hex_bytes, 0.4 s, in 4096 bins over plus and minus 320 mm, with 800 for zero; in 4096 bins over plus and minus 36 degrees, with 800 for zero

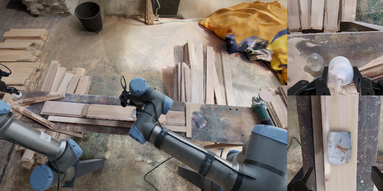R -23 812 253, 0 100 0, 7 0 100, 87. L -954 936 409, 1 100 0, 99 -1 -11, 41. Camera 1013, 0 92 38, 100 0 0

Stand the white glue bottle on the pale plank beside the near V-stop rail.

8008008008008008000078048BE7FB7F97F788CFB1
